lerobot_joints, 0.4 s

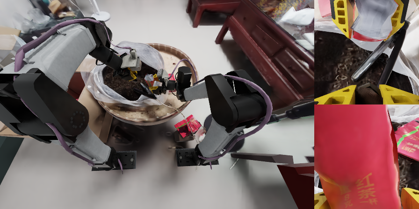R joints 11 114 48 48 -64 -23, 388 14 541, 25 96 -14, 97 -23 12, 57. L joints -2 110 103 -76 35 95, 384 100 615, 9 -58 -81, -98 12 -19, 20. Camera 49 8 981, 42 -4 -91, -4 -100 2
{"right_j1.pos": 10.7, "right_j2.pos": 113.5, "right_j3.pos": 48.2, "right_j4.pos": 47.6, "right_j5.pos": -63.9, "right_j6.pos": -22.9, "right_grip.pos": 60, "left_j1.pos": -2.3, "left_j2.pos": 109.8, "left_j3.pos": 103.2, "left_j4.pos": -75.6, "left_j5.pos": 34.9, "left_j6.pos": 95.3, "left_grip.pos": 21}

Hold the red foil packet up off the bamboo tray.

{"right_j1.pos": 11.9, "right_j2.pos": 119.8, "right_j3.pos": 48.5, "right_j4.pos": 70.8, "right_j5.pos": -67.5, "right_j6.pos": -12.4, "right_grip.pos": 55, "left_j1.pos": -2.5, "left_j2.pos": 104.8, "left_j3.pos": 102.9, "left_j4.pos": -78.4, "left_j5.pos": 40.4, "left_j6.pos": 98.4, "left_grip.pos": 15}
